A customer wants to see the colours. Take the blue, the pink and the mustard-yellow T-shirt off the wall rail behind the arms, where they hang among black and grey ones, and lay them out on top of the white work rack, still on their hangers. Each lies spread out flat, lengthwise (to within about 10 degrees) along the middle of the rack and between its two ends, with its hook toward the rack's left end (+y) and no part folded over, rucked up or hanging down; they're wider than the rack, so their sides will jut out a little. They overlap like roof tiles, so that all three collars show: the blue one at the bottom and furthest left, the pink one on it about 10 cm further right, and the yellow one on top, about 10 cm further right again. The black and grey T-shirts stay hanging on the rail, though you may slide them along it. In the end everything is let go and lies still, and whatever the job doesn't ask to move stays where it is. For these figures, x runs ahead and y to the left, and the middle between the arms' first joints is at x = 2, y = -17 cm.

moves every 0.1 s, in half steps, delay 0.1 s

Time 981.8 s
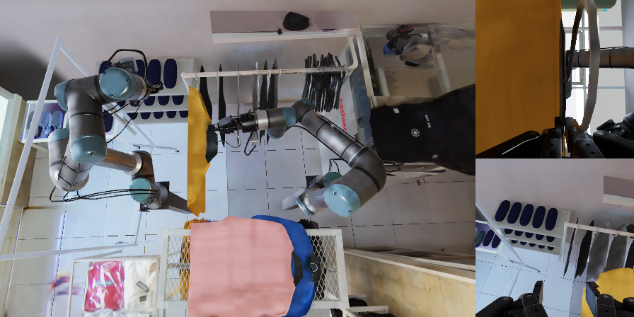C575 R414713364491590543597499522053 L466733334401501484499400501007

L354494334497502495493
L351496298497502495493
L386498334
L392500309497502495493
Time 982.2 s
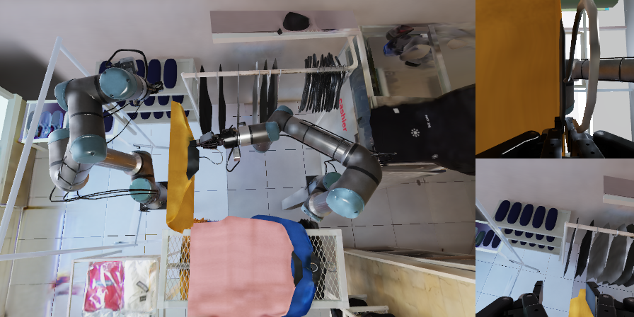C575 R414713364491590543597499522053 L449732316401502485497400502007

L402502281497502495493
L407504239499502494493
L430504284
L445506259
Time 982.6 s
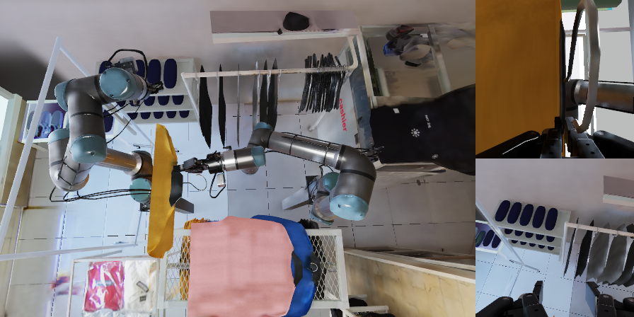C575 R414713364491590543597499522053 L438732295401504485496400503007

L464508241501502494493
L479506291
L495508266
L514508253503502497493
